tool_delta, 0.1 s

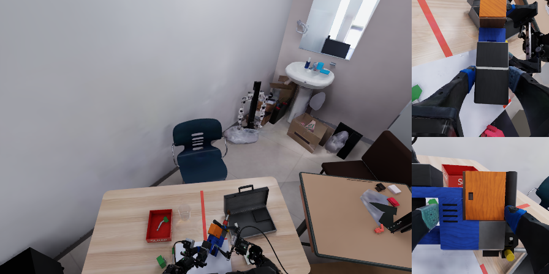R 59 1133 385, -90 6 43, 41 -20 89, 83. L -17 1121 318, 65 46 61, 75 -51 -42, 40. Camera 1256, -1 71 70, 100 1 0

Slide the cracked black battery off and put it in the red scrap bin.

R503499502501501500482 L500500499500501501486
